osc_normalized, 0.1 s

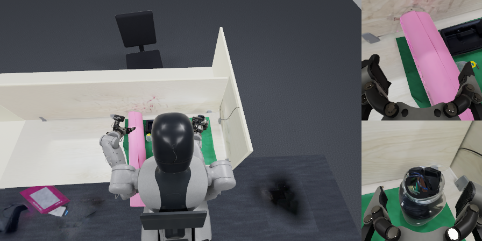R 501 -219 155, 94 -30 -18, -29 -95 9, 121. L 451 346 197, 77 -21 -60, -27 -96 -1, 121. Camera -178 -27 1397, 48 -2 -88, -5 -100 0

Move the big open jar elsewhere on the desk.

[0.011, -0.005, -0.006, 0.007, 0.006, -0.022, -1.00, 0.000, 0.000, 0.000, 0.000, 0.000, 0.000, -1.00]
